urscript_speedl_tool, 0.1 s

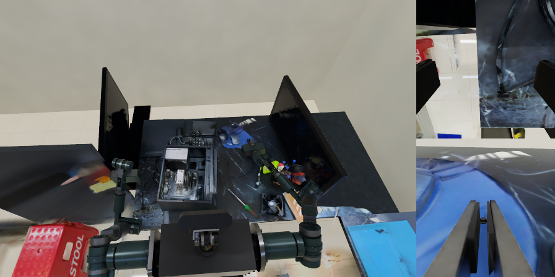R 305 1374 916, -11 41 90, 99 0 13, 5. L -455 1257 529, 1 100 3, 100 -1 7, 80. Camera 1393, 0 83 56, 100 0 0

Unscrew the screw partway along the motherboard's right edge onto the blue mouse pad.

speedl(in_tool([-0.002, -0.007, -0.002, 0.00, 0.00, 0.00]), a=5) # right
rq_move(190) # right
speedl(in_tool([0.000, 0.000, 0.000, 0.00, 0.00, 0.00]), a=5) # left
rq_move(0) # left
